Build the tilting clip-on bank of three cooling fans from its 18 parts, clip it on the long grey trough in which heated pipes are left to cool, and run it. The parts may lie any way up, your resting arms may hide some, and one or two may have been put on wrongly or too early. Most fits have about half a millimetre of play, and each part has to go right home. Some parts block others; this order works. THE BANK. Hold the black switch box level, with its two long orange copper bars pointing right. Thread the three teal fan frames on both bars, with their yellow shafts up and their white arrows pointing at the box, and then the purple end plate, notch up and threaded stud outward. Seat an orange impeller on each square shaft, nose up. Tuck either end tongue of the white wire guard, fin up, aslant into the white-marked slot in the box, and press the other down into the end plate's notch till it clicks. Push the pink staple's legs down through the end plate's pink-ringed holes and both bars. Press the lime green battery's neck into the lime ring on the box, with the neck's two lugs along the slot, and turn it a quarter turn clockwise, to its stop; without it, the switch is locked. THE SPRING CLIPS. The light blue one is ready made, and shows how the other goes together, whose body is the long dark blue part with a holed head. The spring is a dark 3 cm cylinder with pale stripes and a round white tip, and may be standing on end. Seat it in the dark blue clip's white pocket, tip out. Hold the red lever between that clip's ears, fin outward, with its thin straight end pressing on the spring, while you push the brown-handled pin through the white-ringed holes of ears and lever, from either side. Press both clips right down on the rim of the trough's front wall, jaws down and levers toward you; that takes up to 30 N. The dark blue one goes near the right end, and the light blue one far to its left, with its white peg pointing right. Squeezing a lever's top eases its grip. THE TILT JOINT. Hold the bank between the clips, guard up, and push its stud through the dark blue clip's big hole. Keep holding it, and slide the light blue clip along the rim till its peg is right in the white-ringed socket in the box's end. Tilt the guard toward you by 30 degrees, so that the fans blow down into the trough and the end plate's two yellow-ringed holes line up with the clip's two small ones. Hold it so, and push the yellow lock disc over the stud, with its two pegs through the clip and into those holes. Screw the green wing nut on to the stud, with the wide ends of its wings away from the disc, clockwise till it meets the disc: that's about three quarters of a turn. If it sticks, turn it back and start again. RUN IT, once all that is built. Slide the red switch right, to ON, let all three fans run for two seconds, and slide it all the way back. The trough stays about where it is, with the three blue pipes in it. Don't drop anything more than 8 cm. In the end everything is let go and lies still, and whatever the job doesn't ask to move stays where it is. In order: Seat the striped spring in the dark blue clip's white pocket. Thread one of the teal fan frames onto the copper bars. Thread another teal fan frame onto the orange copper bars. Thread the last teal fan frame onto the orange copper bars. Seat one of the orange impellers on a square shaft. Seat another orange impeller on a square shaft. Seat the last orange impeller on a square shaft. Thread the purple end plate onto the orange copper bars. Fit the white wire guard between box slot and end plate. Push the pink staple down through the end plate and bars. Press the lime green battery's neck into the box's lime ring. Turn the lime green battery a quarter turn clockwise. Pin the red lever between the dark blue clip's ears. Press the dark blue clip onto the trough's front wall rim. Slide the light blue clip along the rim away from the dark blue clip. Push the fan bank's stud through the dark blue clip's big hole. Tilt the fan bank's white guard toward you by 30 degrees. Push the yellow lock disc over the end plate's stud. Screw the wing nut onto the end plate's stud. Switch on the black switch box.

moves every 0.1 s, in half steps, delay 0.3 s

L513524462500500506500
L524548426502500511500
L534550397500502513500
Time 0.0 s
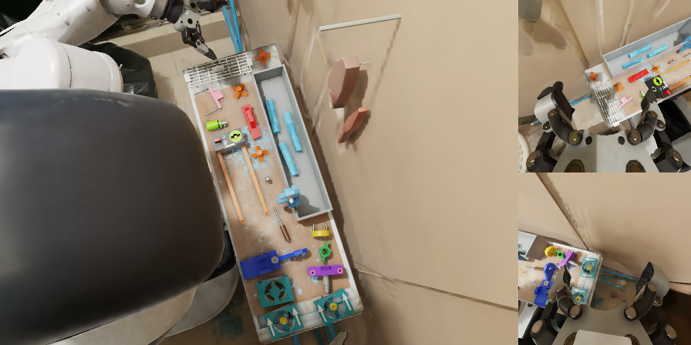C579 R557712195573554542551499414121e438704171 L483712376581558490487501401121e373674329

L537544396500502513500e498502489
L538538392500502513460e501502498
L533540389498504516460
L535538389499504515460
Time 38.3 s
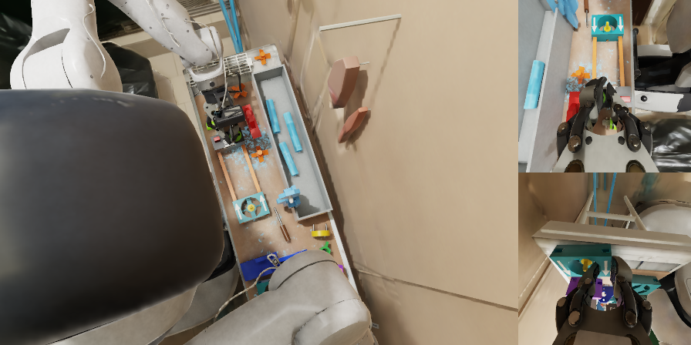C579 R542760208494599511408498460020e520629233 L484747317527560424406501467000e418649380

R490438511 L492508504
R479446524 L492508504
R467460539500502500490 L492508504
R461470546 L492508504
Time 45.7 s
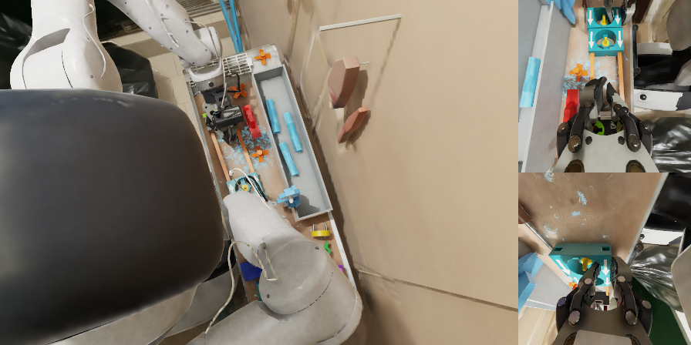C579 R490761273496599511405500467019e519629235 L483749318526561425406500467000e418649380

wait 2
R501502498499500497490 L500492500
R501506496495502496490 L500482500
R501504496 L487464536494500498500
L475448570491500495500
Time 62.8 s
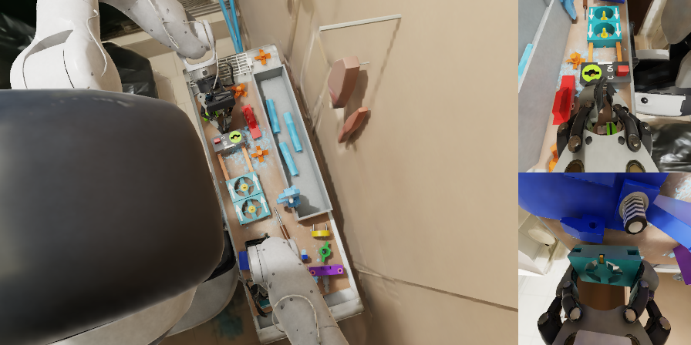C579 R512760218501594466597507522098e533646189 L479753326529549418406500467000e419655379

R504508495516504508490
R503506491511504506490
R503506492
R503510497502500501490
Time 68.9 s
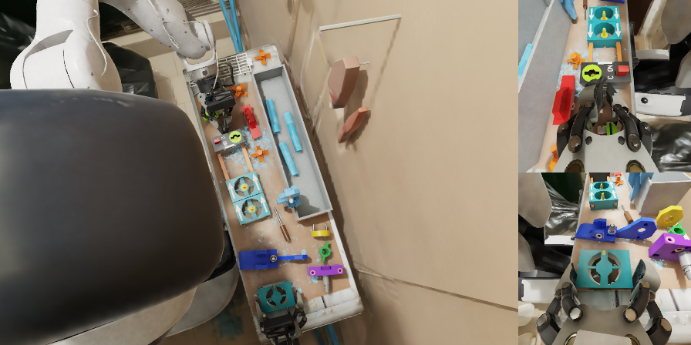C579 R513758221478535591597501523102e510660145 L479753326529549418406500467000e419655379

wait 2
R500482500
R500464500498500499490
R503468499485500495490
R503482499475500493490
R503486503471500492490
R503490503467500491490
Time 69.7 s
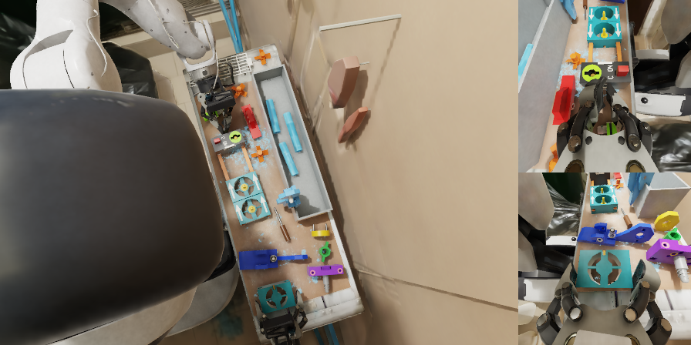C579 R513755222478538590597501523102e509657142 L479753326529549418406500467000e419655379

R502490505468500489490
R502490507468500489490e470484477
R500490506467498491490e476490483
R502486507467498491490
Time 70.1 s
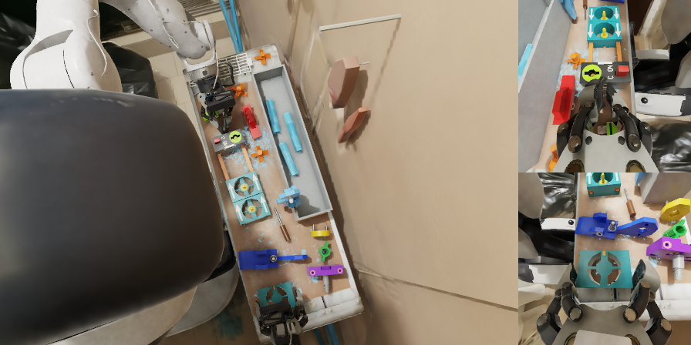C579 R513755221482563576597500524101e504649136 L479753326529549418406500467000e419655379

R502486507467498491490
R501486509468498489490
R501488509468498489490
R499490508467498491490
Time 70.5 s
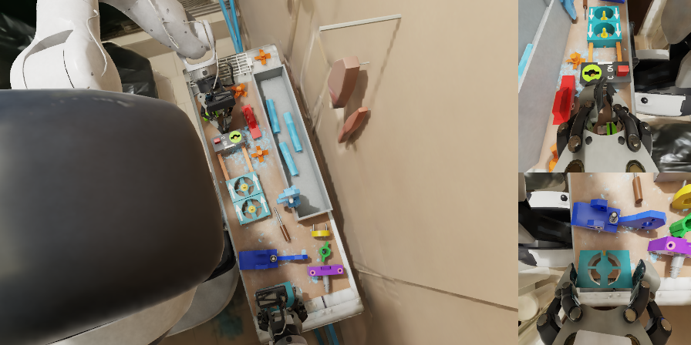C579 R513754220486581556597501524101e502646134 L479753326529549418406500467000e419655379

R500492506467496491490
R499492508467494491490
R499494508465496490490
R499494508465496490490e553512559
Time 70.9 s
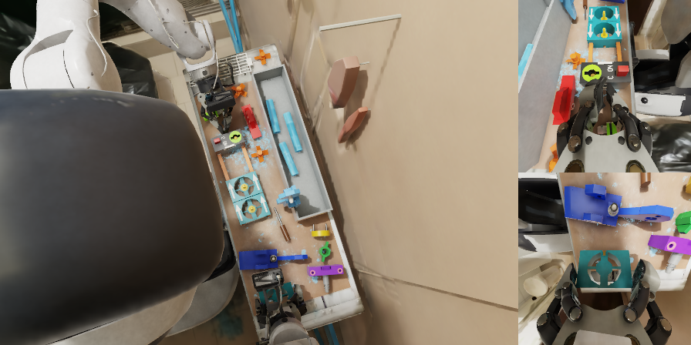C579 R513753220492594534597500524101e508645139 L479753326529549418406500467000e419655379

R497496508465494490490e551516565
R493500508467496492490
R494502506467496492490
R500502506465496490490
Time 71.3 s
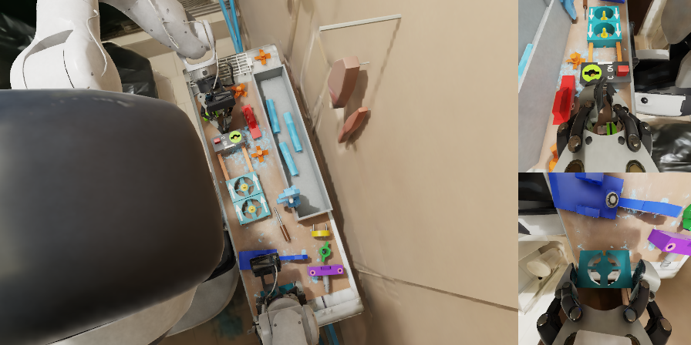C579 R514752220499600507597499524101e519645151 L479753326529549418406500467000e419655379

R500502506465494490490
R498504506465494492490
R499506504465496492490
R500506506465498490490e521504615
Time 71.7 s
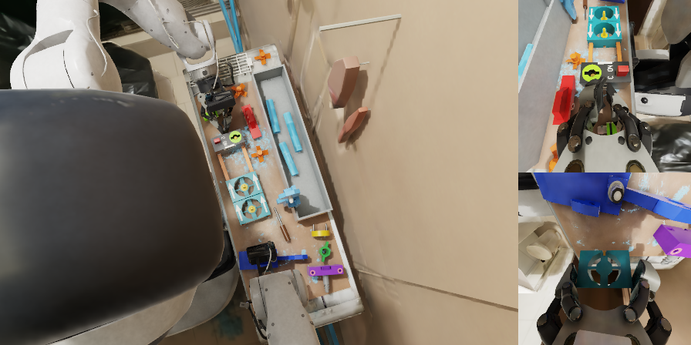C579 R514752220506598482597499526101e528648169 L479753326529549418406500467000e419655379

R500510506471498492490e513496606
R506512502477494492490
R504508499487496495490
R498508499e502482537
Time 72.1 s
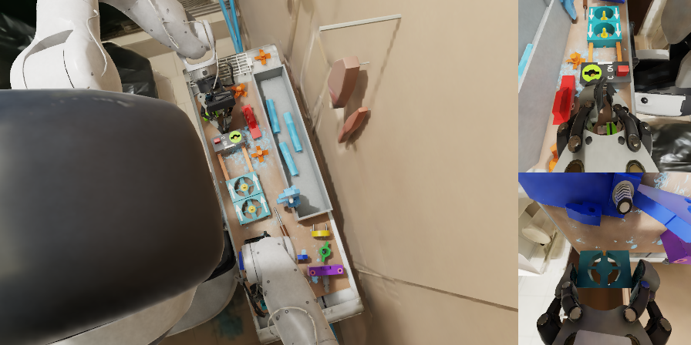C579 R513754220510592461597500526101e532650185 L479753326529549418406500467000e419655379

R501510498e503474535
R509510499
R507510498
R503510497e500482525
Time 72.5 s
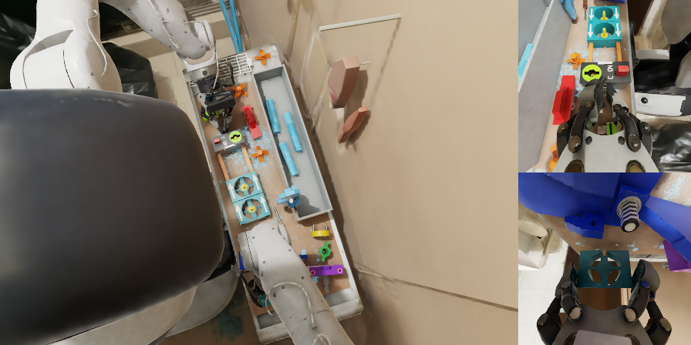C579 R513756220512588454596501527100e532650196 L479753326529549418406500467000e419655379

R501506498e500480525
R507498498
R505500498
hold
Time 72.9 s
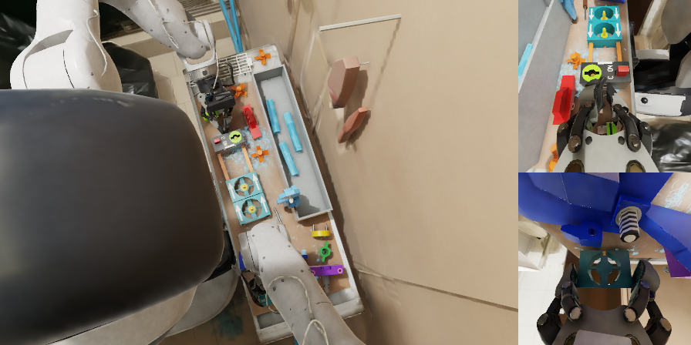C579 R513758220512588454596501527100e532648200 L479753326529549418406500467000e419655379

hold
hold
hold
R500502500
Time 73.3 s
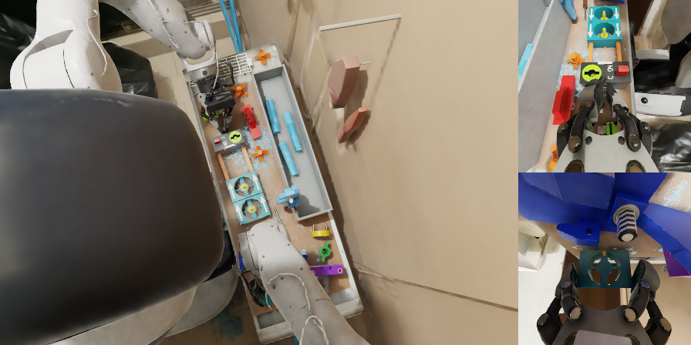C579 R514758220513588454596500528100e532646202 L479753326529549418406500467000e419655379

R499504502
R499508502502500501490
R497508501e499486521
R498506499e499484521
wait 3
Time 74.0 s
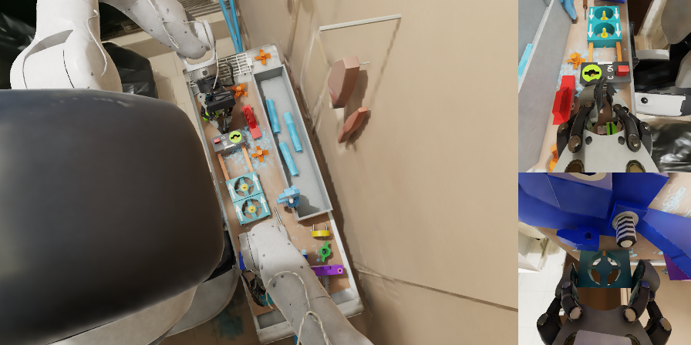C579 R514759220513588455596500527100e532646203 L479753326529549418406500467000e419655379

hold
R500500500500500500520
R500500500500500500520
R500500500500500500517
hold
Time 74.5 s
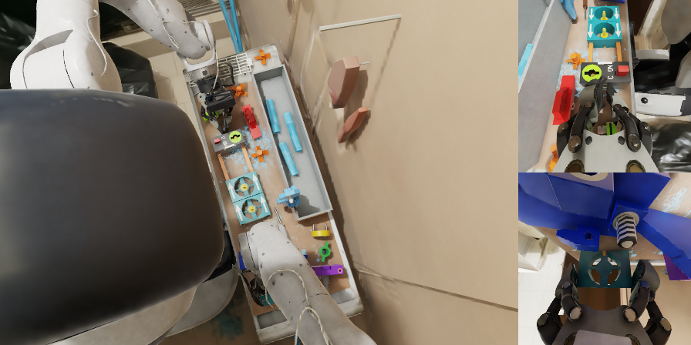C579 R514759220513588454596500528102e532645205 L479753326529549418406500467000e419655379

hold
hold
hold
hold
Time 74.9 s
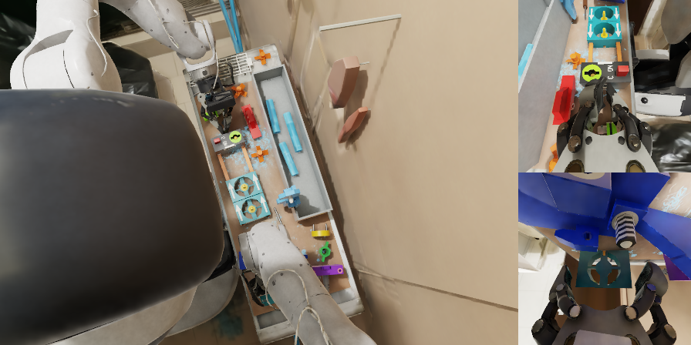C579 R514759220513588454596500528119e532645205 L479753326529549418406500467000e419655379

hold
R500490500
R500480500
R500474500
R500474500
R500444500e499442497
R500414500502502501500e497416490
R512426502526500505500
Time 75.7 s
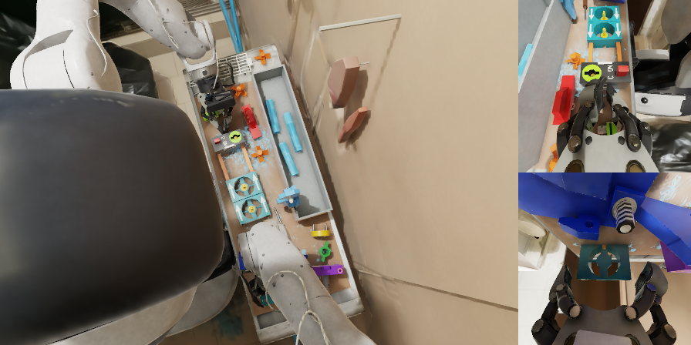C579 R514755220513588454596500528119e532641203 L479753326529549418406500467000e419655379

R518448498547500510500
R517468487552502514500
R514482484552504516500
R512490483553506517460
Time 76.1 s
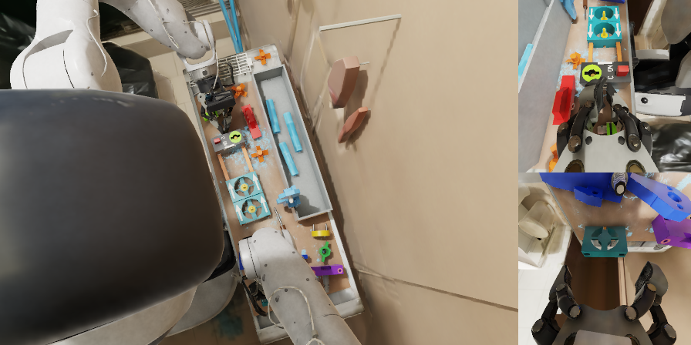C579 R514743221510593466596500529119e531628194 L479753326529549418406500467000e419655379

R514494484553506517460e418520325
R514498484553506517460e404542339
R515502486555508517460
R518506485553508517460
